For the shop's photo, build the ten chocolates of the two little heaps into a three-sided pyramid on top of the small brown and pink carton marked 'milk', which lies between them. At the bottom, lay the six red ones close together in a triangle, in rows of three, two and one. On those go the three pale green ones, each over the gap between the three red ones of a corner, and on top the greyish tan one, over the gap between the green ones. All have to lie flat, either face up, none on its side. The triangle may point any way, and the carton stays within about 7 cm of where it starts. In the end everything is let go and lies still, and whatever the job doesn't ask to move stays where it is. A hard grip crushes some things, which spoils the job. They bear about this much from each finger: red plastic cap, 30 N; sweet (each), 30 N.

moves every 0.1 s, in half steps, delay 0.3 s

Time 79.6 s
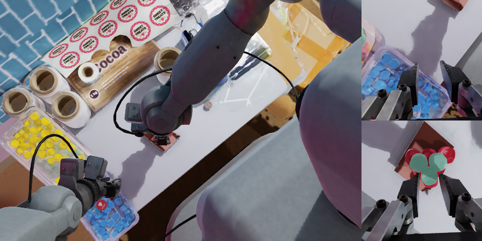C581 R483811296497600503503497600027e538677343 L457796261524595519596479484026e411640214

R596512566501436498500
R608520573501430498500
R610528574501430498500
R590526560503446497500
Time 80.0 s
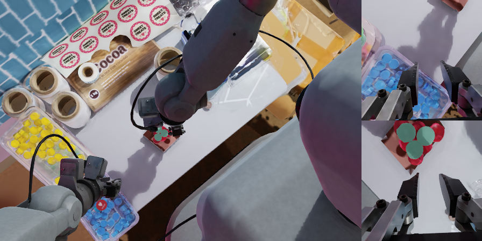C581 R494811304495600501470498595027e541669350 L457796261524595519596479484026e411640214

R569522548503462497500
R533510523501480498500
R514502509501494498500
hold
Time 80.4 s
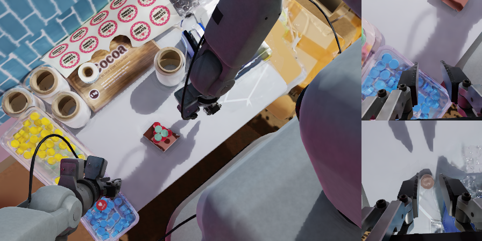C581 R510816315495600499435497576027e541662355 L457796261524595519596479484026e411640214

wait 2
R497512497
R498524496
R501528498
R503526500
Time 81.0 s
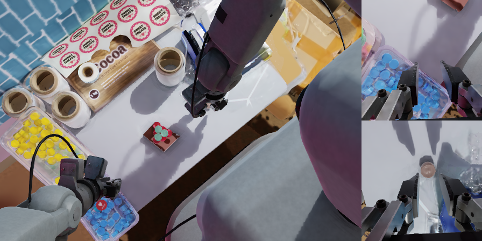C581 R511817316496600500433497574027e541662354 L457796261524595519596479484026e411640214

R502520501
R503516500e513518498
R503510500e514514502
R503504500
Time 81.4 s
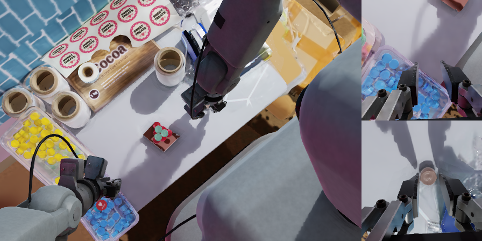C581 R511821316496600500433497574027e541665353 L457796261524595519596479484026e411640214

hold
hold
hold
hold
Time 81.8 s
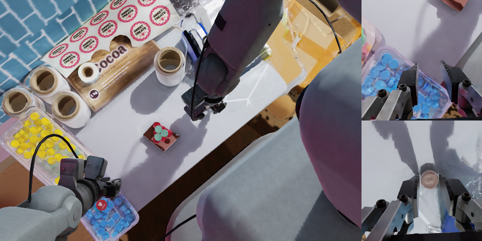C581 R511822315496600500433497574027e542666353 L457796261524595519596479484026e411640214

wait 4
R500500500500500500494
R499500502500500500494
R500500500500500500487
R500500500500500500487
R500500500500500500489
R500500500500500500491
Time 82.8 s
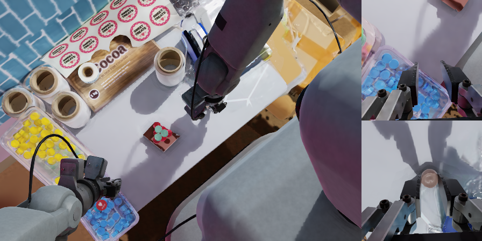C581 R511822315496600500433497574020e542666353 L457796261524595519596479484026e411640214

R500500500500500500494
R500500500500500500494
R500486500500500500504
R500470500
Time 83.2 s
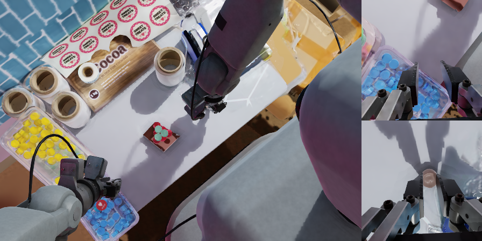C581 R511822315496600500433497574018e542666353 L457796261524595519596479484026e411640214

R472462484500512500500
R446462468499524502500
R411456444497540503500
R395452429499550502500
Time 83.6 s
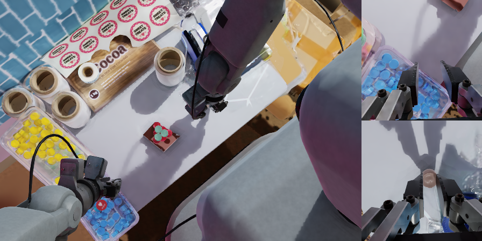C581 R511818316497600501436498576018e542665353 L457796261524595519596479484026e411640214

R382456416497552503500
R381464418497554503500
R408476438499544502500e461528456
R428484452499532502500e458512462
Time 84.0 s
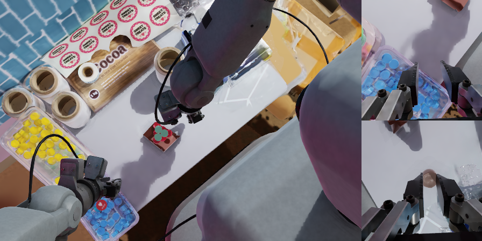C581 R493810305497600502464497593018e540668350 L457796261524595519596479484026e411640214

R462494483502516501500
R484498497
hold
hold
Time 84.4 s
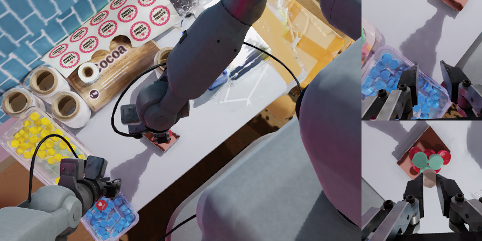C581 R479806296496600502487497599018e536673344 L457796261524595519596479484026e411640214

hold
R500508500
R500516500
R501518498
R500516497
R500512497e482492493
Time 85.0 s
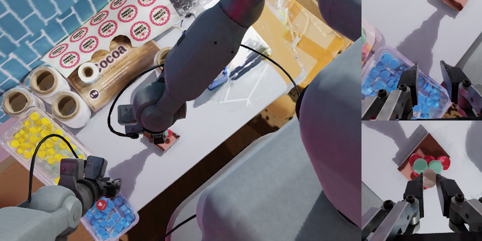C581 R479807296496600502488497599018e535674343 L457796261524595519596479484026e411640214

R498510499e481490495
R497504503
R496500505
R497498500
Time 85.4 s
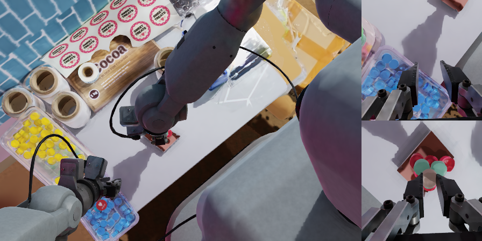C581 R480810295497600502488498599018e534674342 L457796261524595519596479484026e411640214

R496498499
hold
hold
hold
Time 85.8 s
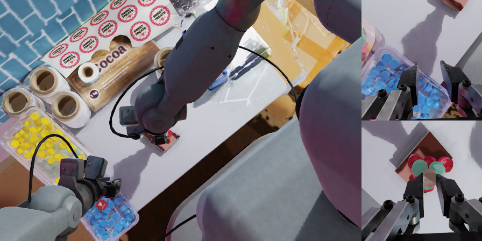C581 R480810296496600502488497599018e533674342 L457796261524595519596479484026e411640214

R500500500500500500514
R500500500500500500509
R500500500500500500506
hold
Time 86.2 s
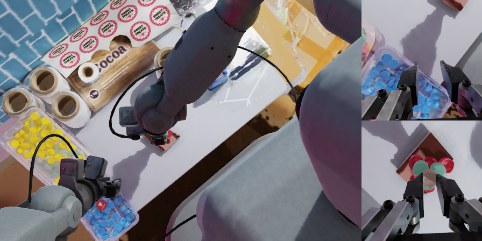C581 R479810296496600502488497599020e533674341 L457796261524595519596479484026e411640214

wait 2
R500486500
R500470500
R523460504498498512500
R547458506498498521500
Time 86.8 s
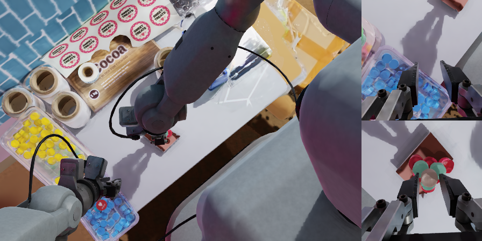C581 R479810295496600502488497599027e534673343 L457796261524595519596479484026e411640214

R590452505497498531500
R606442495494498542500
R604454491491498532500
R584468487492498522500e604492532
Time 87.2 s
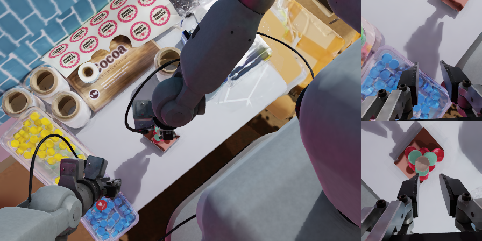C581 R485801299480598503488495599027e545669352 L457796261524595519596479484026e411640214

R536482491497498513500e559502513
R525498492
R501498493
hold
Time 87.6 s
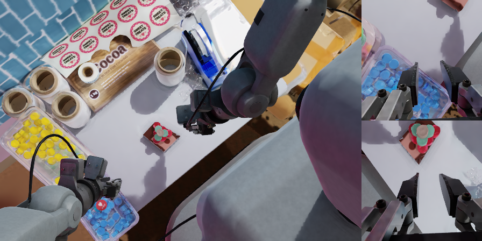C581 R500794299463593499488496599027e563666361 L457796261524595519596479484026e411640214

hold
hold
hold
hold
